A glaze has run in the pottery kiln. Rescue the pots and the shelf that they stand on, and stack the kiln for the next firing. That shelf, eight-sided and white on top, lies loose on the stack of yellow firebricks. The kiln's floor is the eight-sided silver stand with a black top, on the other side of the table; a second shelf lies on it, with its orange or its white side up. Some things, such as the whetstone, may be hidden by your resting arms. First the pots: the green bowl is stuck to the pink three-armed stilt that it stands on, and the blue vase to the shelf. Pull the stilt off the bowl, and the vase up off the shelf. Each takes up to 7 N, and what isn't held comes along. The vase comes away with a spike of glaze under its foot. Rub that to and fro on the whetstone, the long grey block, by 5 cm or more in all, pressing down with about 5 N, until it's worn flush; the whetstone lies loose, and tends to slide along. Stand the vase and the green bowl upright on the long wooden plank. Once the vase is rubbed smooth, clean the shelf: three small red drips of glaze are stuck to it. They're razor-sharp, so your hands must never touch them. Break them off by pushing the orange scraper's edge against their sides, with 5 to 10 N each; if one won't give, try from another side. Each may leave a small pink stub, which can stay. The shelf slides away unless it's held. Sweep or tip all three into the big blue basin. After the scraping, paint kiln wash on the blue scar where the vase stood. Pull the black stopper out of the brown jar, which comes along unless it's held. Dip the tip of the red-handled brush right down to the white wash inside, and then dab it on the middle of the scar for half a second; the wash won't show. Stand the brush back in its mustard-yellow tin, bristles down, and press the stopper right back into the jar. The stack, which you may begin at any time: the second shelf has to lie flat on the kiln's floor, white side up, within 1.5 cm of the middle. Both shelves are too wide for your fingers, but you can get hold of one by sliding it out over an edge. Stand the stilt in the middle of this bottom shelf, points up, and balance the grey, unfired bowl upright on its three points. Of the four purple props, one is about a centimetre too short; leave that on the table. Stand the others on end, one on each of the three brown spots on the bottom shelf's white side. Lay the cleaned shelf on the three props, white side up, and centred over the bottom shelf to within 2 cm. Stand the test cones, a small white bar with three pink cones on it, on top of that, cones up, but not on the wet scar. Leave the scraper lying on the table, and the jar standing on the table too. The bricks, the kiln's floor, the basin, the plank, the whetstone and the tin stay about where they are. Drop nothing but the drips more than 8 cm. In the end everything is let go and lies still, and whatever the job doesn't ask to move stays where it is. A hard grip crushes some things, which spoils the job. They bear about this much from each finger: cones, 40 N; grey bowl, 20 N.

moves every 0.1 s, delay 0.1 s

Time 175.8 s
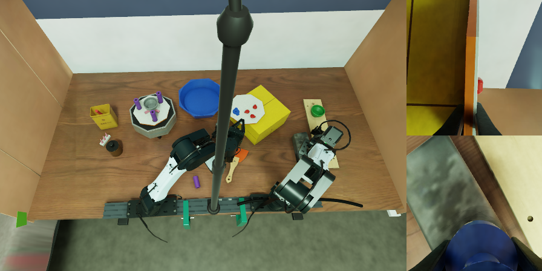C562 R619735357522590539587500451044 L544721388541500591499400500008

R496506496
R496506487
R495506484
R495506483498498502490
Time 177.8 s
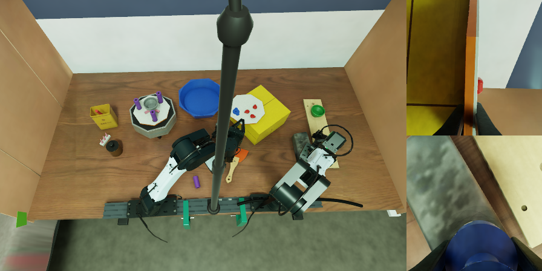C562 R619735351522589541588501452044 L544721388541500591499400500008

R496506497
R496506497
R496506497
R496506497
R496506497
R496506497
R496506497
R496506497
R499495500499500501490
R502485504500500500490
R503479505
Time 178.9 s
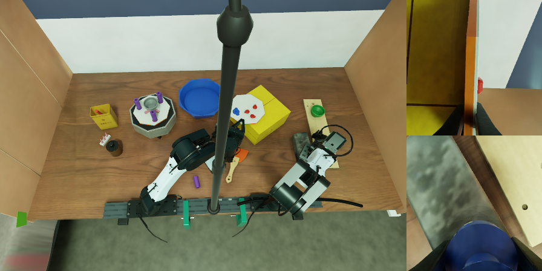C562 R618735350520590539588502452044 L544721388541500591499400500008

R507473510503500497490
R510473512504500495490
R513475514505500494490
R515475514506501493490
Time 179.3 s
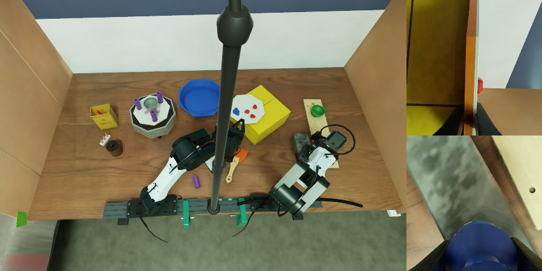C562 R616735348515592535587504452044 L544721388541500591499400500008

R515475515507500493490
R519470523506502494490
R522465531504503495490
R528465540504505496490
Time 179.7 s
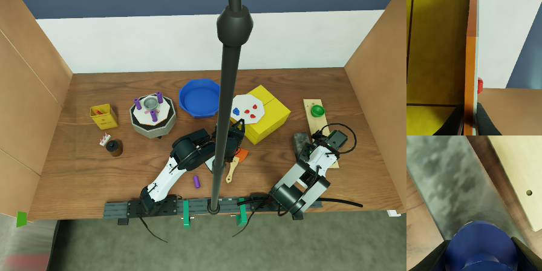C562 R618731351517592535587503451044 L544721388541500591499400500008

R529469543504507497490
R530470543504508496490
R531477544505509496490
R532485545505510496490
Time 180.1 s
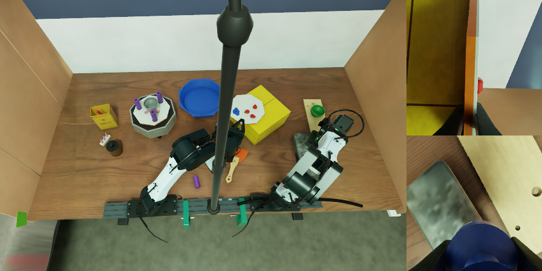C562 R625727362518592534585503447044 L544721388541500591499400500008

R533491546505510496490
R533496546505510496490
R533498545505510495490
R530500541505510495490
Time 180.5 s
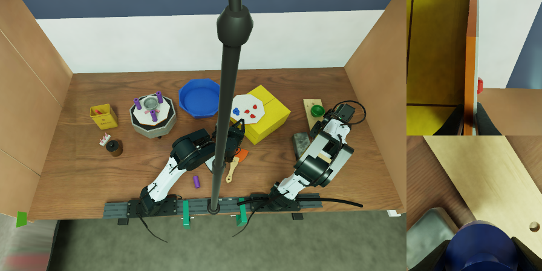C562 R633731373521593531580502440044 L544721388541500591499400500008

R523496532505508496490
R521494529506507496490
R520493529506506495490
R520494529506505495490
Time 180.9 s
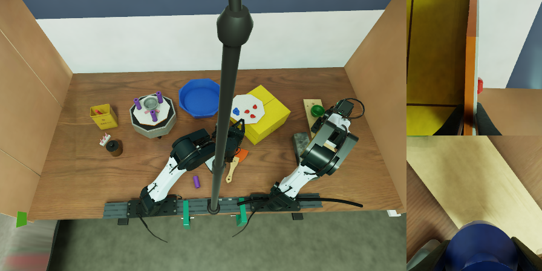C562 R638735378523593530576502435044 L544721388541500591499400500008

R517494527505504495490
R516492525505504495490
R515490524506503495490
R514490523506503495490
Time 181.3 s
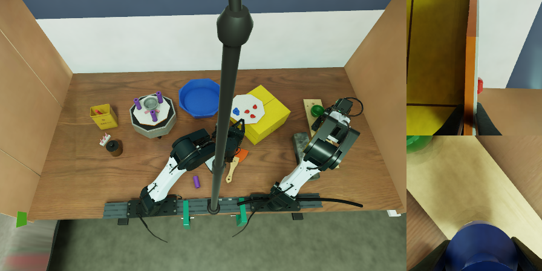C562 R640738381524593528574502433044 L544721388541500591499400500008

R514490523506503495490
R514490523505503495490
R514490523505502496490
R512488521505502496490
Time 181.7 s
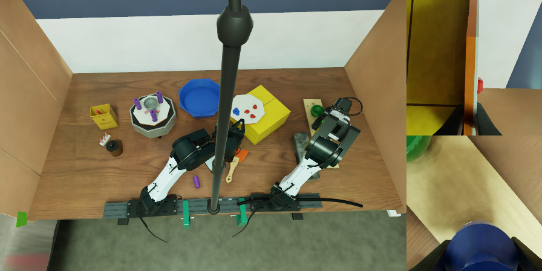C562 R642739383525593528573501431044 L544721388541500591499400500008

R510487519506501495490
R509486517506501495490
R509486517505501495490
R508487515504501496490
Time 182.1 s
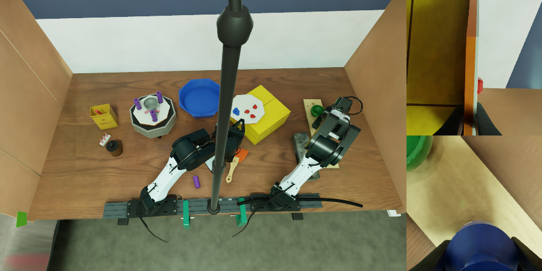C562 R643739384525592529573502431044 L544721388541500591499400500008

R508487515505501496490
R506489513504501497490
R504493508503501498490
R503496505
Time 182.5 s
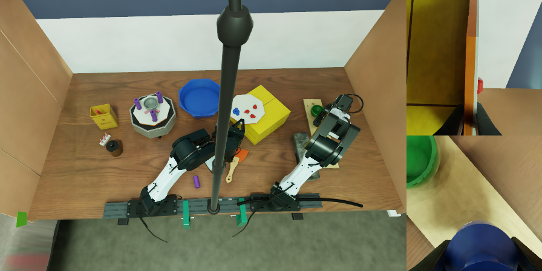C562 R644737387528591532572502431044 L544721388541500591499400500008

R501499502
hold
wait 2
R501505500
R501509500
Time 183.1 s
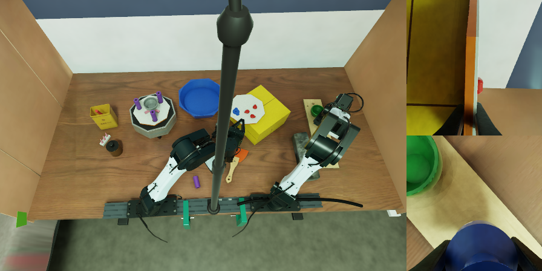C562 R645736388529590533572502430044 L544721388541500591499400500008

R500512498
R498512496
R497512494
R496513493497499502490
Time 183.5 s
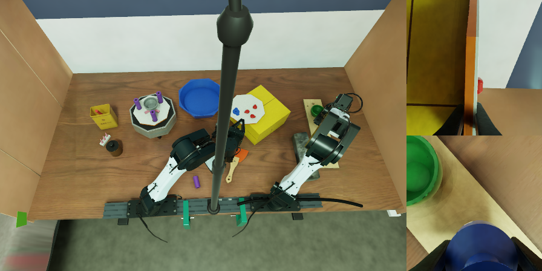C562 R646737389530589534572502430044 L544721388541500591499400500008

R495514492497499502490
R495515492497500502490
R495514492497500502490
R494514491497500502490
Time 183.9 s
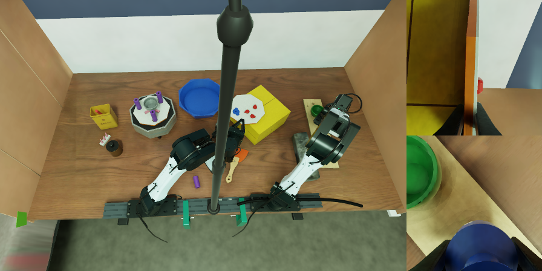C562 R646738390530589534572502430044 L544721388541500591499400500008

R494514491497499502490
R494513490497499502490
R494514490497500502490
R493515490497500503490
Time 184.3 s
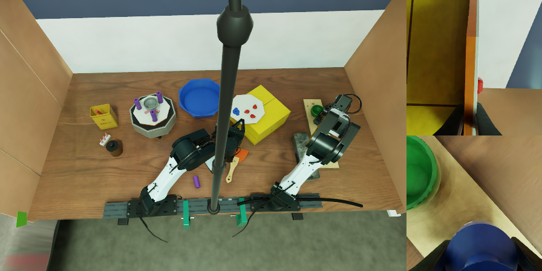C562 R647739390531589535572502430044 L544721388541500591499400500008

R493514490496500503490
R493513490496499503490
R494512490497499502490
R494511490497499502490
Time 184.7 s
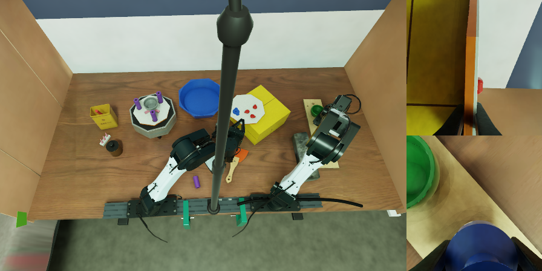C562 R647740390531589534572502430044 L544721388541500591499400500008

R493511490497500502490
R495508492497500502490
R497504495
R499502497
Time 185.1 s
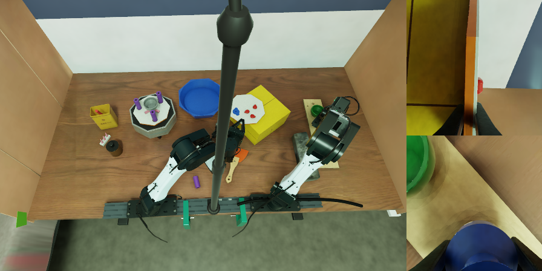C562 R645742388529590533572502430044 L544721388541500591499400500008

R499502497
R499502497
R499502497
R499502497
R499502497
R499502498
R499502498
R499501499
R500501498
R500501499
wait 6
R499501499500500500533
R499501499500500500533
R501499501501500499520
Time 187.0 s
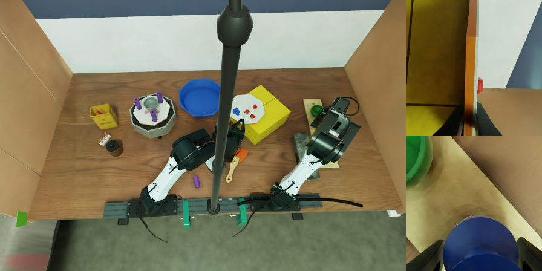C562 R644744386527592530572501430075 L544721388541500591499400500008

R505493507503500498500
R505493506503500498500
R505493506503500498500
R504494506
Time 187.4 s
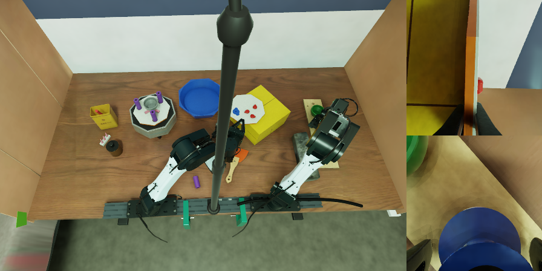C562 R644744386528591531572501430075 L544721388541500591499400500008

R503495505
R502495504
R502496503
R502496503
R502496503
R501496503
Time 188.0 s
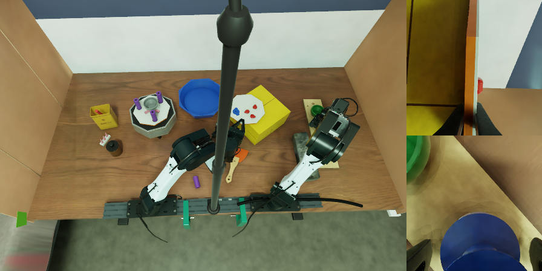C562 R644743387529591531572502430075 L544721388541500591499400500008

R501497502
hold
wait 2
L500500500499500500540
L500500500500500500540
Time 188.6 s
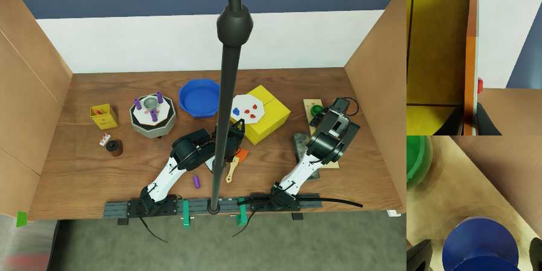C562 R645743387529590532572502430075 L544722388541501591501400501021

L500496500500499499540
L499486502502498496516
L498484502502498496508
L498485503502498496500
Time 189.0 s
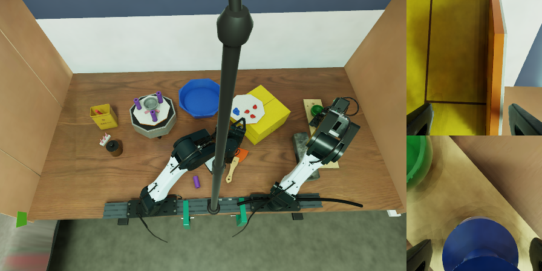C562 R645743387529590532572502430075 L544725387542504591503400502061

L499485502502498496500
L499485502502498497500
L500486502502499497500
L499489502502499498500
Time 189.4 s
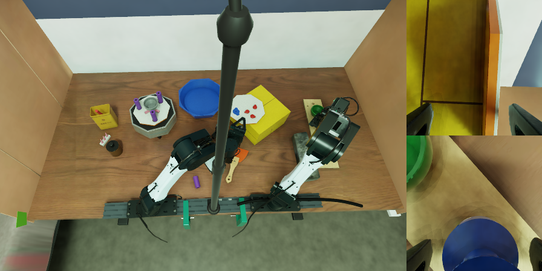C562 R645743387529590532572502430075 L545723387542502591501400502061

L500494501
hold
hold
hold
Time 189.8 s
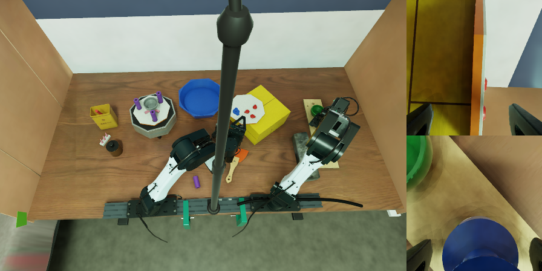C562 R645743387529590532572502430075 L544722387542501591500400501061

hold
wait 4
R500486502502499499500 L498497490498501501500
R501471503503499498500 L495495480495501502500
R492466495502499498500 L491497474492501503500
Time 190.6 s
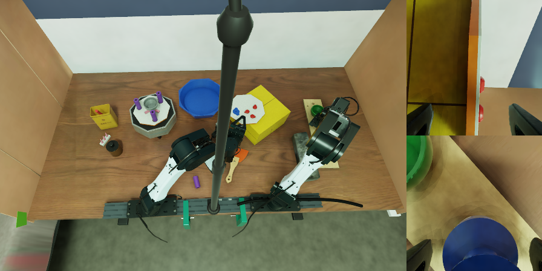C562 R644741387528591531572502430075 L544719386542502591502400501061

R485467489502499499500 L489505472490501503500
R473479483501498500500 L488511478490500503500
R461494478499496501500 L488513481491500503500
R452505476497495502500 L489513483492500503500
